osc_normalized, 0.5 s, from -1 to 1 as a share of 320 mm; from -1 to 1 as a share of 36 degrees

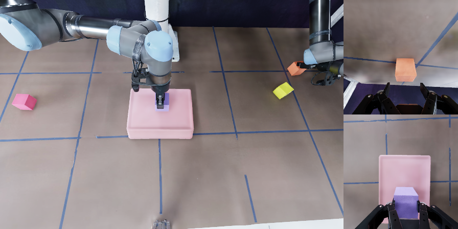R 500 4 173, 0 0 -100, -100 4 0, 55. L 216 857 80, -73 -11 -67, 15 -99 0, 88. Camera 857 1 807, -41 7 -91, 6 100 5

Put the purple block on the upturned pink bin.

[0.000, -0.005, -0.050, 0.000, 0.000, 0.000, 0.67, 0.001, 0.000, -0.032, 0.000, 0.000, 0.000, -0.99]
